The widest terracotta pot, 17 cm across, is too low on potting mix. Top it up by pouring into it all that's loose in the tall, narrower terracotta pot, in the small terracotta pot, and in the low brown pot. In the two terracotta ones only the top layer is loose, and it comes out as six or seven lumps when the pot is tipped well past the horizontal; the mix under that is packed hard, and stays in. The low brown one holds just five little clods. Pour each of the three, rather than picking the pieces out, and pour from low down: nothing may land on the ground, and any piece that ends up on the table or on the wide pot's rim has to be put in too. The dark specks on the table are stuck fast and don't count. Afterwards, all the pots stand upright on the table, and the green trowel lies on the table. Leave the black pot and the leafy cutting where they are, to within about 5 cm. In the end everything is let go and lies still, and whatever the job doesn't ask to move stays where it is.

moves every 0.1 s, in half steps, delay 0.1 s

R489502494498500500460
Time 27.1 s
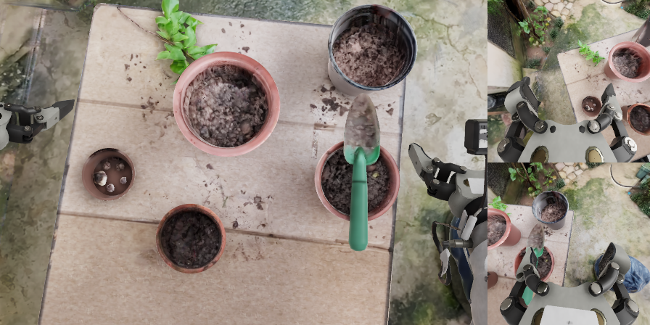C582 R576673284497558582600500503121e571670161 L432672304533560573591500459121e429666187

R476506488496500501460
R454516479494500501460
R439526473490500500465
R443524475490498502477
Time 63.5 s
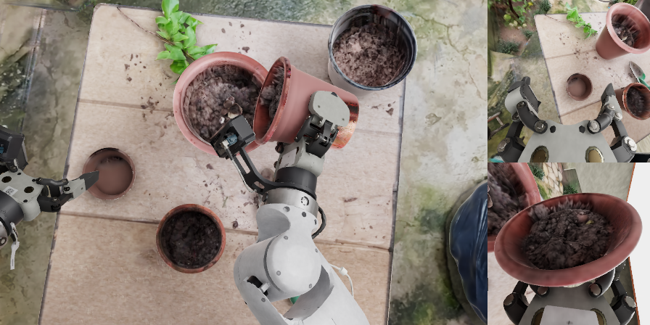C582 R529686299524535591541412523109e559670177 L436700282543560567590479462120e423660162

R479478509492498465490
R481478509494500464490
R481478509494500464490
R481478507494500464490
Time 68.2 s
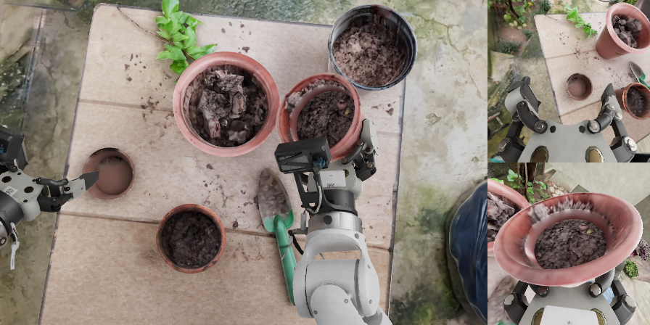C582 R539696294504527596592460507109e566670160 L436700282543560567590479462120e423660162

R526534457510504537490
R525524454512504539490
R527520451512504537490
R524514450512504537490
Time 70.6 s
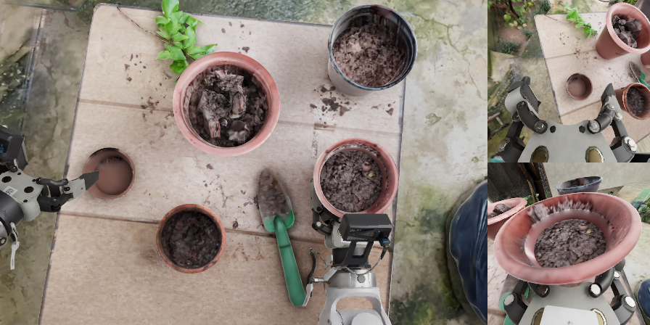C582 R547713276499510599599514499109e562667146 L436700282543560567590479462120e423660162

R502500498500500500514
R502500498500500500512
R500498486498500500511
R498500472
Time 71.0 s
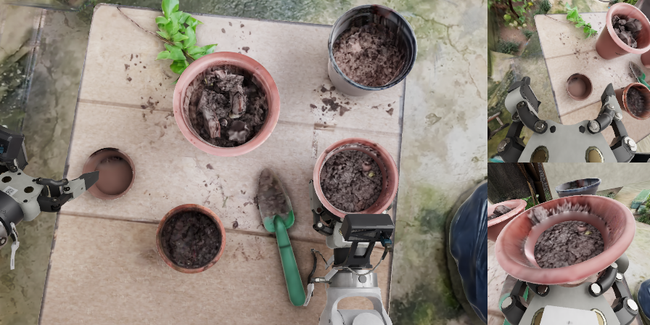C582 R547712276500510600599514499118e563667145 L436700282543560567590479462120e423660162

R498500448
R497498430
R498502436
R506494438498496498500
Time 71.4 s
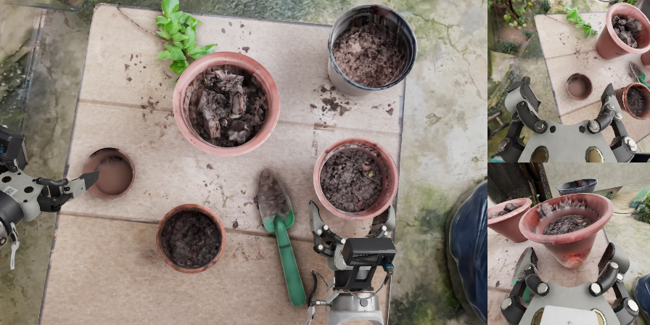C582 R547711266500510599599515499119e564664137 L436700282543560567590479462120e423660162

R514482437500492498500
R513484443500492500500
R518470449498492500500
R524450450498490500500
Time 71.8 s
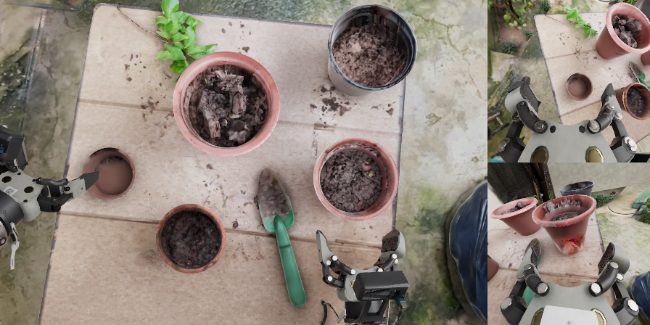C582 R549708257496510599599514503119e567659129 L436700282543560567590479462120e423660162

R516452461498492498500
R504468475
R496486488
R499498494
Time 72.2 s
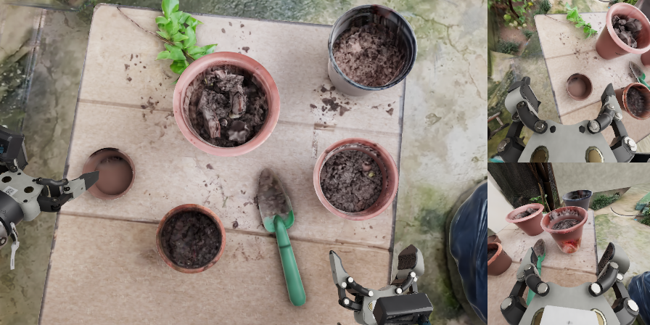C582 R552699249491510599599514507119e573651120 L436700282543560567590479462120e423660162

R499504496
R498504498
R498504498
R498504498
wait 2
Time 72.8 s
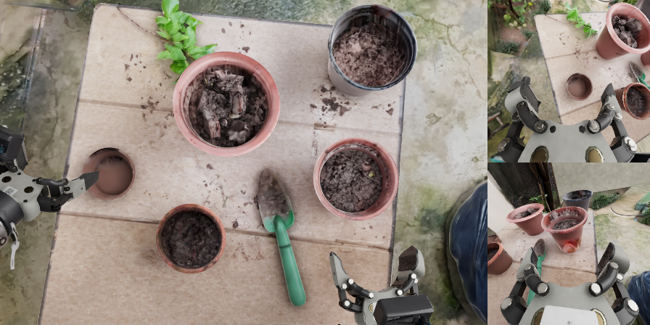C582 R552698249491511599599514507119e573651120 L436700282543560567590479462120e424660162

L511498492500502500460
L524498484498504498460
L546502470493510497460
L561504462491514495460
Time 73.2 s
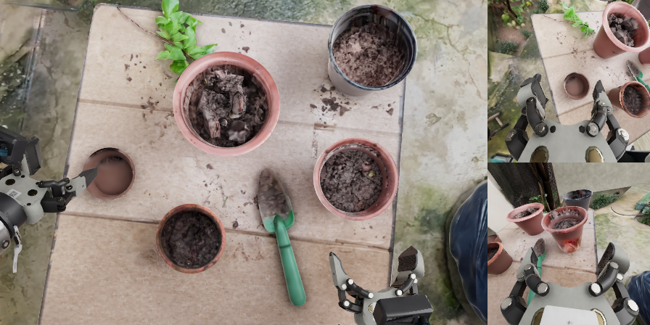C582 R552699249491511599599514507119e573651120 L439700280544561566589478460084e424660160

L555504465493512495460
L557504465493512497470
L562502460491514497486
L562502460491514495500
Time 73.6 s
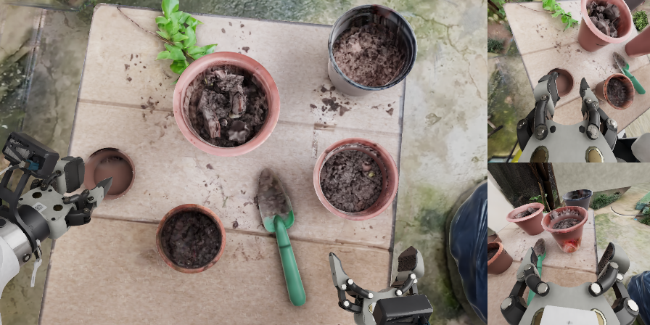C582 R552699249491511599599514507119e573651120 L448700274550563559585475454039e425659158

L560498460493512495500
L562496458493510497500
L560494460493510497500
L553500465496508499500
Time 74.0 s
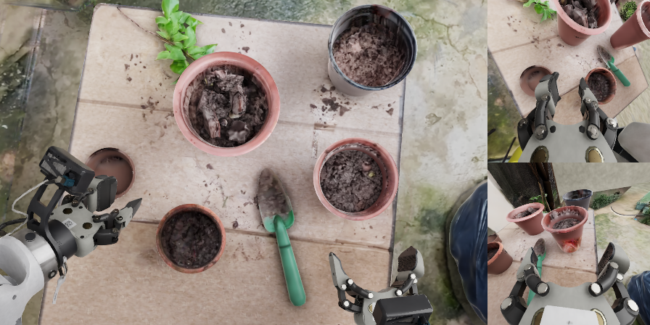C582 R552699249491511599599514507119e573651120 L462700265557565551580470448035e427658154

L544504473
L539504476498502498500
L531504481497502496500
L524504486
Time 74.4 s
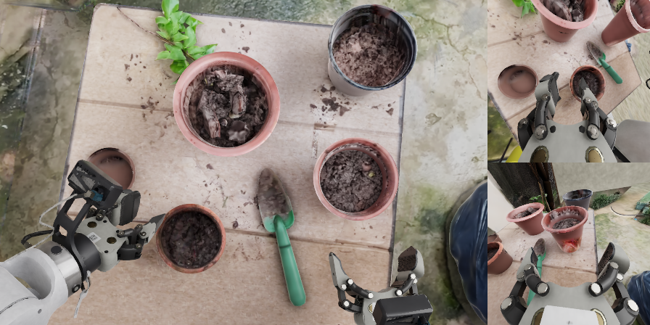C582 R552699249491511599599514507119e573651120 L469700260559565548578469446035e429657151

L519502489498502498500
L513506492
L508510497
L506514499
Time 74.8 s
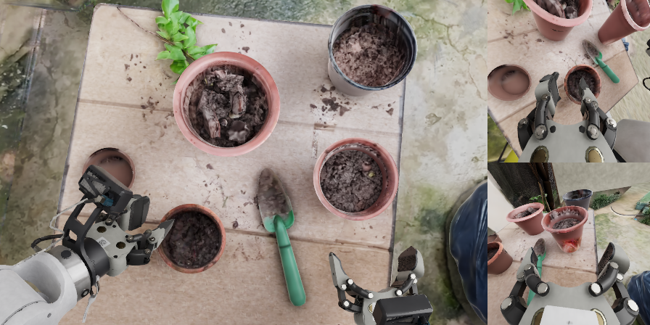C582 R552699249491511599599514507119e573651120 L473701258560565546577468446035e430656150

L506516499
L506514499
L504508499
L504502499
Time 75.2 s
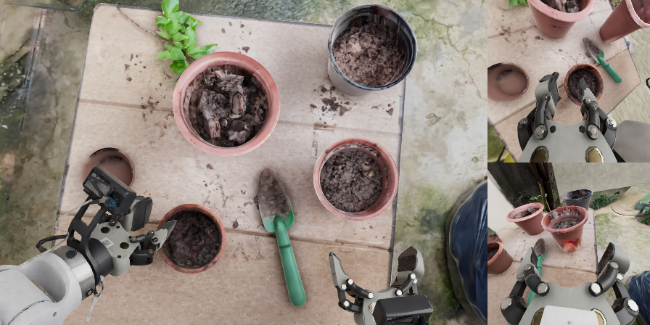C582 R552699249491511599599514507119e573651120 L473704258560566546577468446035e431656150

hold
hold
L502508500
L504516499
L506528499
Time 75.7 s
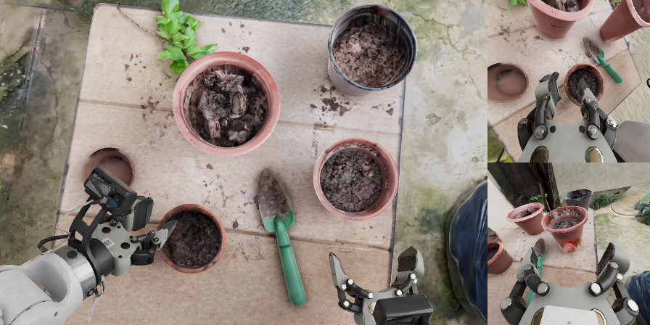C582 R552699249491511599599514507119e573651120 L474705258560565546577468446035e431656150

L508536501
L508534499
L508530499
L508520499
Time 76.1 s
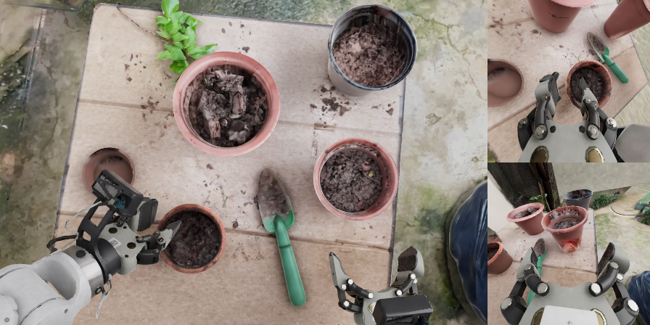C582 R552699249491511599599514507119e573651120 L474711258560565546577468446035e432657151

L506512499
L504504501500500500465
L502500502500500500465
L502500500500500500478
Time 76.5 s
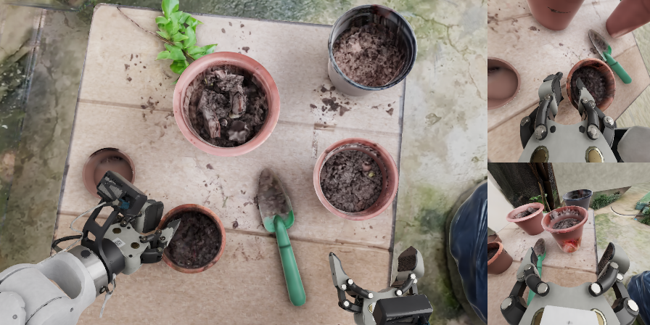C582 R552699249491511599599514507119e573651120 L475713258560566546577468446023e432657151

L502500500500500500492
L502500500500500500492
L502500500500500500492
L502490500
L500480500
L500456502
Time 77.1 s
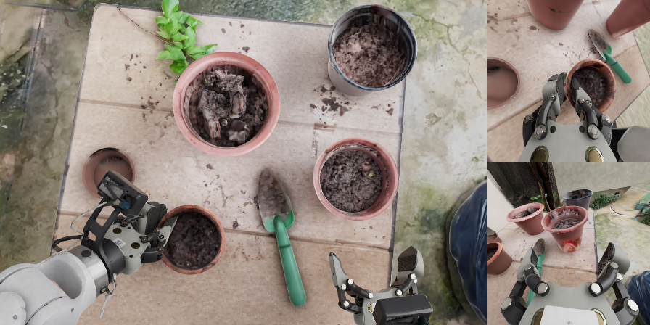C582 R552699249491511599599514507119e573651120 L475713258560566546578468446009e432657151

L500440502
L499448504
L498464502
L496482503
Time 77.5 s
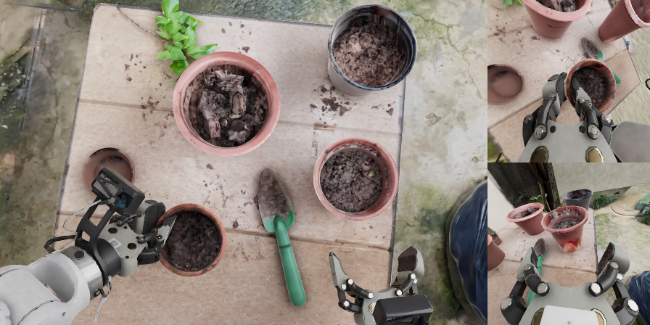C582 R552699249491511599599514507119e573651120 L476704258560566546577467446009e432657150

L498492502
L496496503
L498496502
L498496502
L498496502
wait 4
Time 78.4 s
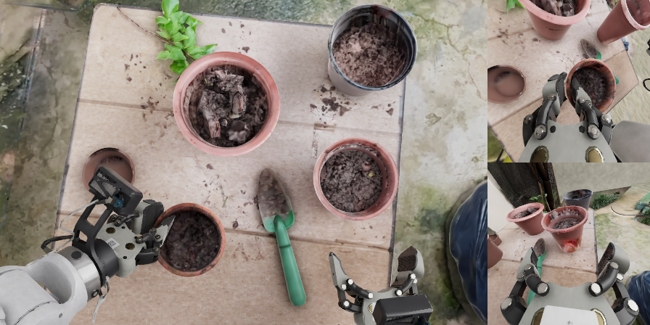C582 R552699249491511599599514507119e573651120 L476702258560566546577468446009e432657150

L493488505502498502492
L487474510
L471458535508492513492
L455448562511484520492
L461450571513484520492
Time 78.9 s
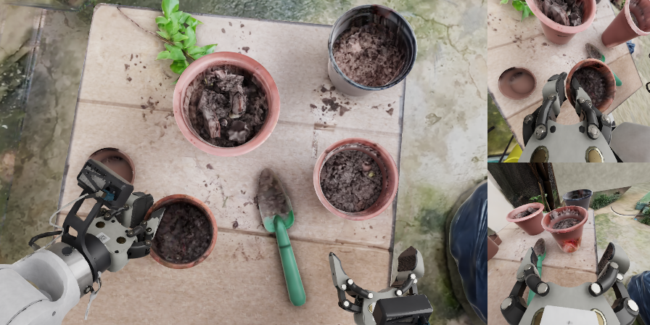C582 R552699249491511599599514507119e573651120 L471697263553568551582474449009e432657152

L471460569513488518492
L478466566511490519492
L492478540506494511492
L497480543506494511492
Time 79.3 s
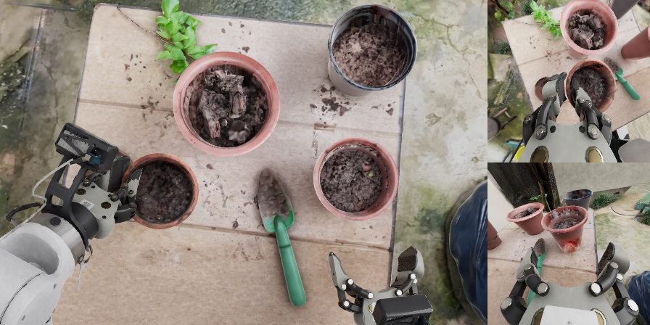C582 R552699249491511599599514507119e573651120 L464690276539570560589489455009e433662160

L491480556506490515492
L491472572509490517492
L499484545506494511492
L503484546506496511492
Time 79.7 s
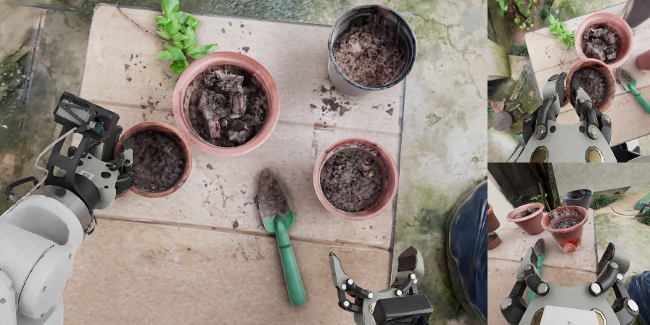C582 R552699249491511599599514507119e573651120 L461686285528571565592499461009e434664169

L501486559505492517492
L502478575507492519492
L505484546506496511492
L509486545504496514492
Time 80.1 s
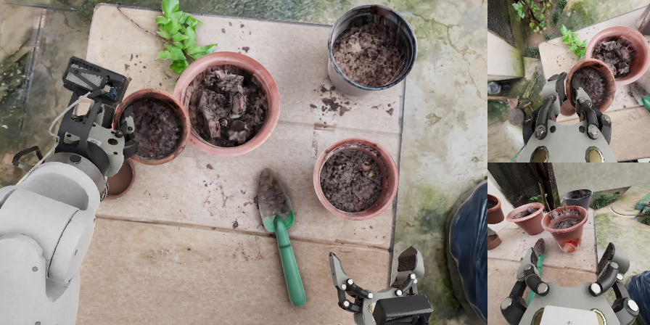C582 R552699249491511599599514507119e573651120 L461683297516570569594512467009e437666181

L509488559505494521492
L515480570507496521492
L522480563508498525492
L528478560509498533492
